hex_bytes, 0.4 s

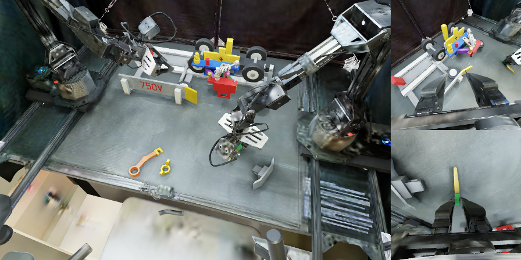R 148 687 442, 8 99 9, -76 0 65, 12. L -96 526 657, 71 57 42, 51 0 -86, 45. Camera 708, -1 81 59, 100 1 0

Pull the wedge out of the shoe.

7F282E7EC7E880582EFFF8008008008008008003E8
